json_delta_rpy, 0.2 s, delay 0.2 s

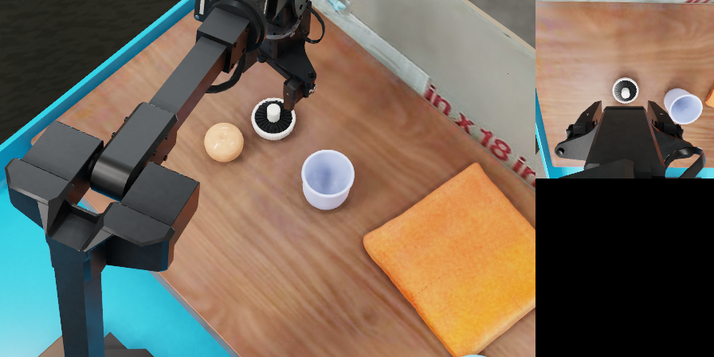R 332 112 98, -1 0 -100, -2 -100 1, 56. Camera 9 -188 840, 30 28 -91, 69 -73 0

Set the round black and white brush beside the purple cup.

{"done": true}
